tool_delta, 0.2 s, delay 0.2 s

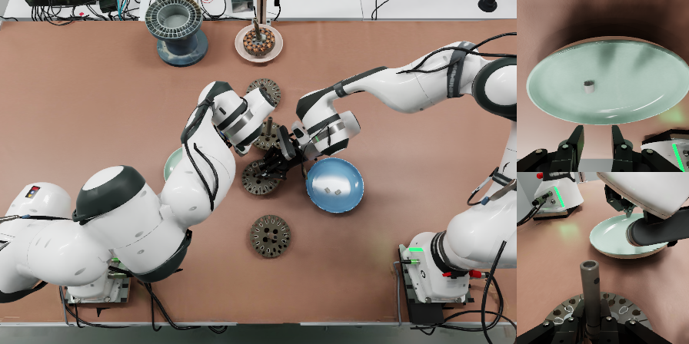R 6 986 358, -82 51 -27, -23 15 96, 18. L -220 962 396, -70 67 -26, 32 -4 -95, 33. Camera 1043, 0 94 34, 100 0 0

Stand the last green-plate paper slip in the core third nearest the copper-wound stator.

R498500502500500500482 L498488508501493496499
